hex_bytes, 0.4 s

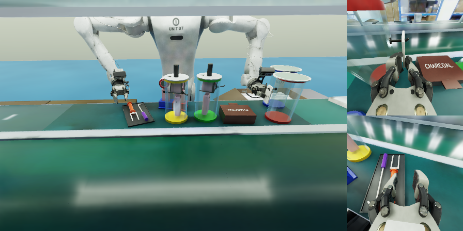R -294 361 811, 35 32 -88, -93 -3 -37, 41. L 469 319 757, -9 2 -100, -100 -1 9, 5. Camera 441, 0 50 87, 100 1 0

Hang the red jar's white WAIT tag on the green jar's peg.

800800800800800800A5C863ACE7C189881D811FFF
